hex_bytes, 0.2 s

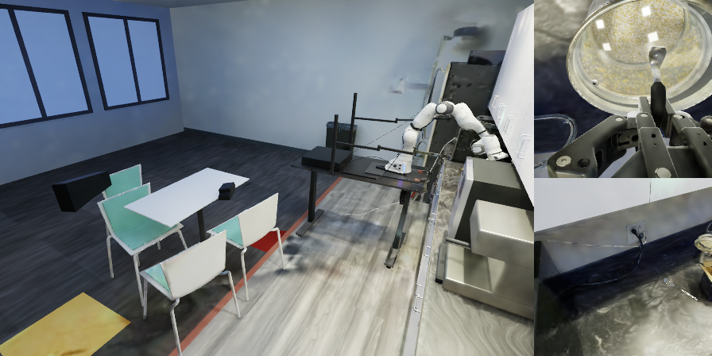R 1703 864 1870, 31 86 -40, 78 1 63, 14. Camera 1048, 0 41 91, 100 0 0

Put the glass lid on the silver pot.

7EF7C382C800800800FF4
